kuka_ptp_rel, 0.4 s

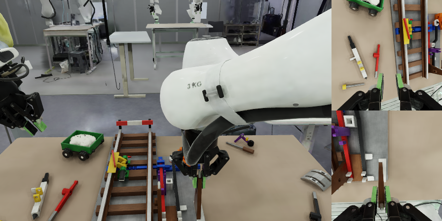R joints -15 -21 51 -133 18 118 25, 361 -109 138, 0 0 -100, 3 -100 0, 11. L joints -34 -34 29 -139 -7 125 -4, 451 314 239, 20 -39 -90, 0 -92 40, 22. Camera -108 -34 557, 90 1 -43, 1 -100 -1

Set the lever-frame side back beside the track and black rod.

R: PTP_REL {A1 -0.25, A2 1.59, A3 1.26, A4 -0.70, A5 -0.56, A6 2.15, A7 0.55}
R: GRIP(0.3)
